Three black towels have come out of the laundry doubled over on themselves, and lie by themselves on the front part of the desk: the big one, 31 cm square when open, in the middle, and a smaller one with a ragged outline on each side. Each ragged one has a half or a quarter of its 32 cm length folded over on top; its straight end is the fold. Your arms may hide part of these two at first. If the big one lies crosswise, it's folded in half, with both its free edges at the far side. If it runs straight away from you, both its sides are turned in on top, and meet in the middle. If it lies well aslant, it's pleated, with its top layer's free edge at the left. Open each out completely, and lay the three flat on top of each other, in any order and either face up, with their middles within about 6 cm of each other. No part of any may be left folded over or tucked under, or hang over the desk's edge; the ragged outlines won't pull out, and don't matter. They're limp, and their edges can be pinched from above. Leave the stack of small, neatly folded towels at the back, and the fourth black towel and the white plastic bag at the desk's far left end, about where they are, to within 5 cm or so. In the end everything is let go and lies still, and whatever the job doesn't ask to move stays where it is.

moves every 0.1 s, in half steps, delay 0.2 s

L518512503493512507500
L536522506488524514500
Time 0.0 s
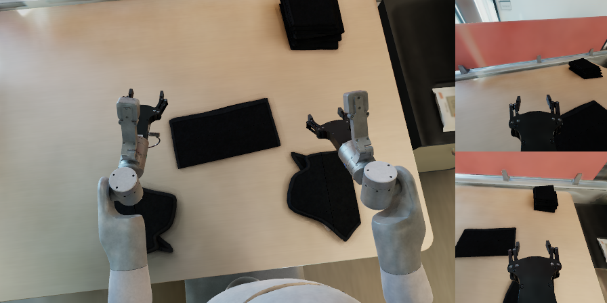C575 R558715329481558579597499524071e595707207 L444714342504526597600502496071e444710201

L539526509487528516493
L539528509485528516493
L537528508485528518491
L537526508487528518495
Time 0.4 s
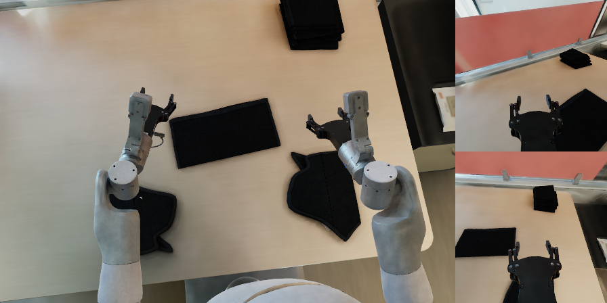C575 R558715329481558579597499524071e595707207 L452720343519536591596511476065e438708205

L537526508485528518494
L537526508485528518500
L537524510487526516494
L537528510485526516495
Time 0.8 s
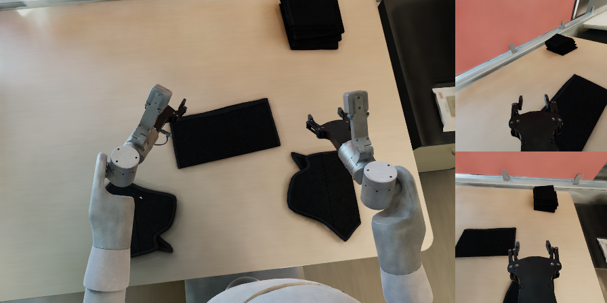C575 R558715329481558579597499524071e595707207 L461725344532548581587519455058e430703213

L537526510485528518493
L535524510487528518495
L537526510485528518494
L537526510485528516500
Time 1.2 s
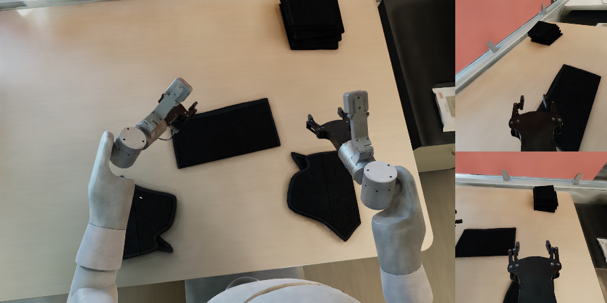C575 R558715329481558579597499524071e595707207 L469731345541561568573522436050e426698224

L537522512487526516494
L539524510487528516495
L541522509487528516494
L539522510487528518500
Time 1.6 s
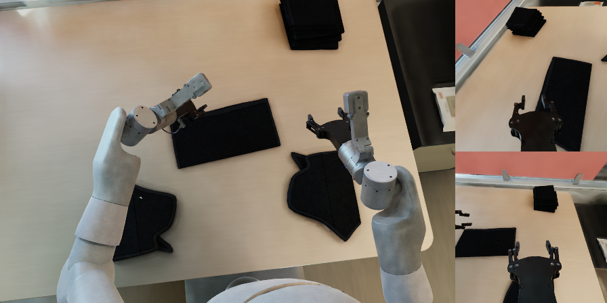C575 R558715329481558579597499524071e595707207 L477737347546572552556522420043e426691236

L525512508492516511500
L519508509493512507495
L522518504490516511495
L525514506492518511500
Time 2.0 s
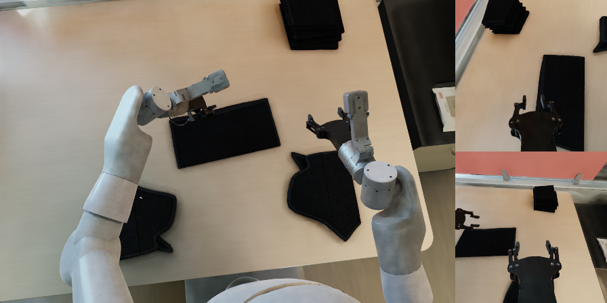C575 R558715329481558579597499524071e595707207 L483741348546580539542519411039e431685247

L515506505495510505500
L510506504495508503500
L512510502495510505500
L513508504497508506500
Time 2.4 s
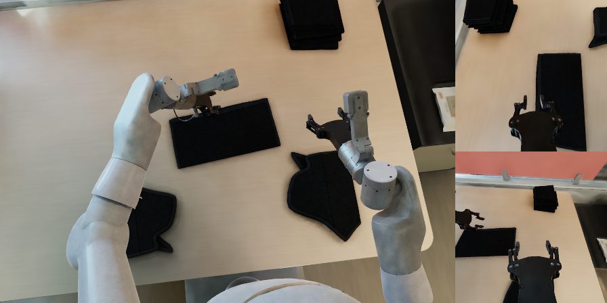C575 R558715329481558579597499524071e595707207 L487743348545584531532517407036e435681253

L512506504497508506500
L512508502495508505500
L512508502495508505500
L508506501497506504500
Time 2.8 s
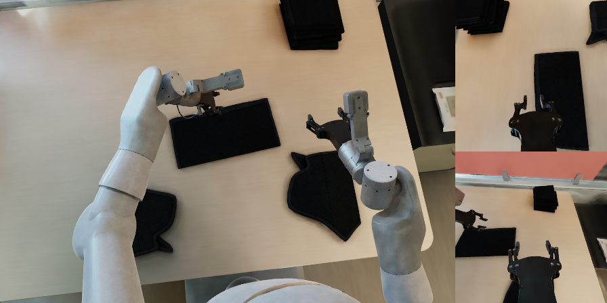C575 R558715329481558579597499524071e595707207 L489745349544586526526515405036e439679256

hold
hold
hold
hold
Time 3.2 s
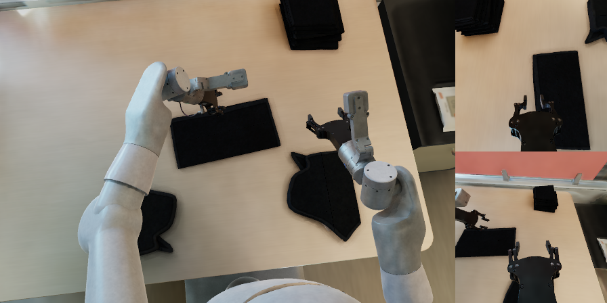C575 R558715329481558579597499524071e595707207 L490745349543587524523515404036e442677258

L498518500
L496532499
L496536497
L498530498
L498524498
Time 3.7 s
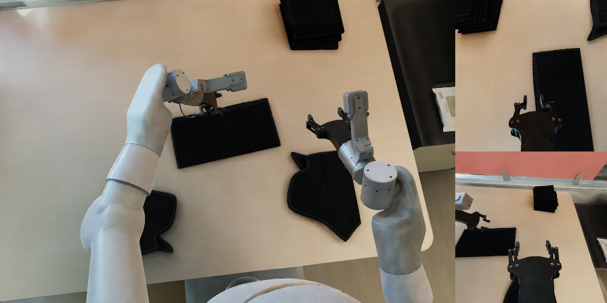C575 R558715329481558579597499524071e595707207 L490750349543587524523515404036e443677258

L498514498
L498512498
L500514500
L500518500e509492508
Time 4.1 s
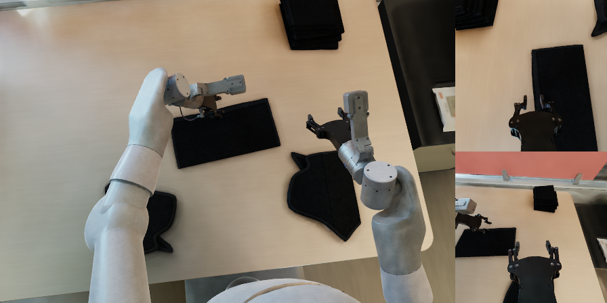C575 R558715329481558579597499524071e595707207 L490753349543587524523515404036e445678259

L500518500
L496510501
L500504500500500502464
L500504500500500500464
